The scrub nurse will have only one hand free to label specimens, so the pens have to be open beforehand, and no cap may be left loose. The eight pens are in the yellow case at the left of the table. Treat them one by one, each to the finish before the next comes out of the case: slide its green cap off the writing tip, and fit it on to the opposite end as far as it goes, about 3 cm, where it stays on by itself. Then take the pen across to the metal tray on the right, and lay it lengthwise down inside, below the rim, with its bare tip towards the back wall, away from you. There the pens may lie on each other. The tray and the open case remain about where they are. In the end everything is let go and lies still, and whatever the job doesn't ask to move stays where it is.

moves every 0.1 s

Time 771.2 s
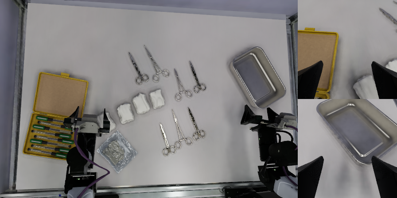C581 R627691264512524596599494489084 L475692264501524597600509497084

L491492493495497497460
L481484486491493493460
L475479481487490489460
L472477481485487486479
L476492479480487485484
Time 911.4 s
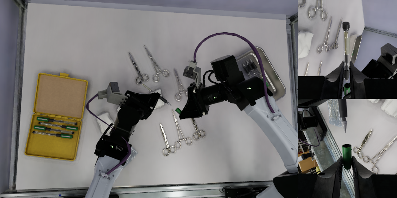C581 R548677254422559477545577546015 L530680275544548576528412539007

L499498502493524492493
L503492501510530509493
L505490498526534526493
L504492496541536540493
L500494498549536547493
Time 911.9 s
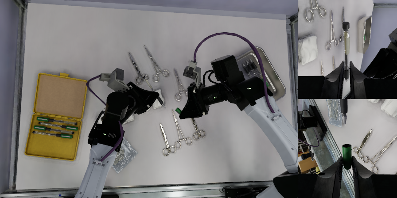C581 R548678254423559478545576546015 L530681276559548565553416513007

L497495500553536550493
L498492500555537552493
L497487503557537553493
L495483506560536553493
L493481508561535552493
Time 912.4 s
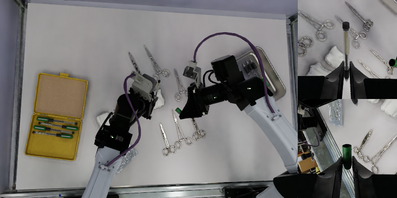C581 R548678254423559478545576546015 L532684273562546564578472445007

L492483509560534552493
L491485508560534553493
L491489506559533553493
L491491504559533553493
L491489506559534552493
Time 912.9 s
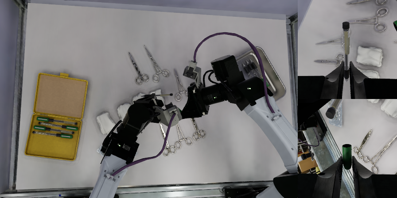C581 R548678254423559478545576546015 L531685273564543564537555425007

L493485508560534552493
L494481508561535551493
L499480506547527537493
L504480504532519523493
L507480503519512511493
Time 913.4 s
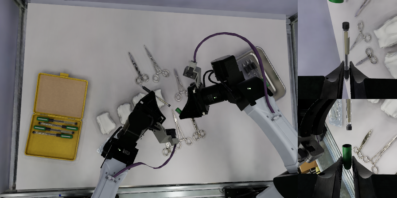C581 R548678254423559478545576546015 L530684274566543562479589460007

L509483501511509505493
L508487500507507502493
L506488500504505500493
L505488500503504499493
L504489501502503499493
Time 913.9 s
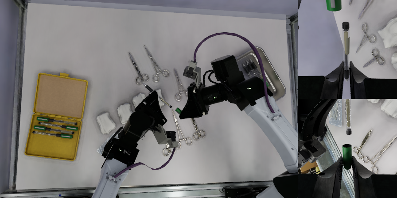C581 R548678254423559478545576546015 L532683274568542561473591467007

L503489501502502499493
L503490501
L503489502
L502490502
L502490502
